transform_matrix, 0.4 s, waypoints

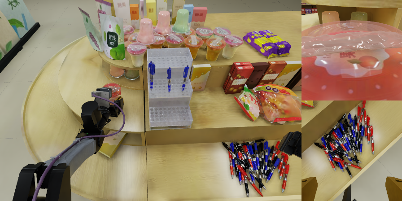R 174 -437 319, 37 -35 -86, -67 -74 2, 74. L 509 160 225, 96 -24 -13, -24 -97 3, 60. Camera 2 0 777, 66 -2 -75, -4 -100 -1
right matrix: 0.645 -0.667 0.373 0.174 -0.565 -0.745 -0.354 -0.437 0.514 0.017 -0.857 0.319; gripper: 0.074
left matrix: 0.137 -0.239 0.961 0.509 0.002 -0.970 -0.241 0.160 0.991 0.035 -0.133 0.225; gripper: 0.060

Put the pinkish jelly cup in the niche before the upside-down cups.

right matrix: 0.645 -0.667 0.374 0.174 -0.566 -0.745 -0.353 -0.437 0.514 0.015 -0.858 0.319; gripper: 0.073
left matrix: 0.000 -0.237 0.971 0.583 -0.006 -0.971 -0.237 0.158 1.000 -0.006 -0.001 0.254; gripper: 0.049
